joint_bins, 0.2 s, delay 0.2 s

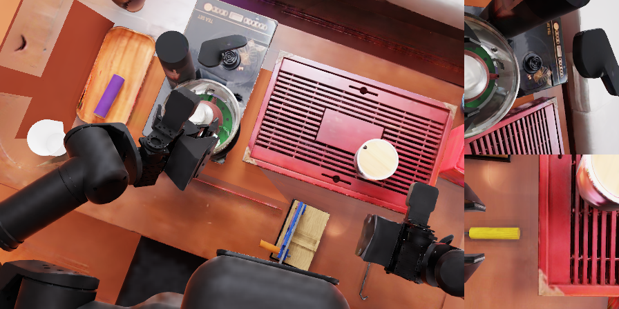R joints -44 -76 102 -123 -116 11 -51, 221 -288 87, 10 -2 -99, -11 -99 1, 45. L joints 3 51 -31 -126 64 42 35, 393 159 167, 66 -25 -71, -36 -93 -1, 68. Camera 156 37 1252, 15 3 -99, 21 -98 0

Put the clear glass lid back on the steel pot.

128 128 128 128 128 128 128 109 128 128 128 128 128 128 128 172
